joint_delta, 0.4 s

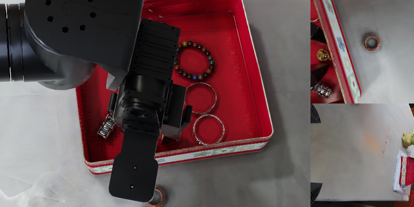R joints 8 -36 -47 -143 8 82 82, 376 -445 174, 77 28 -58, 36 -93 2, 94. L joints 84 152 75 -109 -9 -18 -76, 338 13 14, 0 1 -100, 18 98 1, 34. Camera 145 3 718, 32 0 -95, 0 -100 0

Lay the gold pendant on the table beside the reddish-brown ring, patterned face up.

L499500501500501500499475
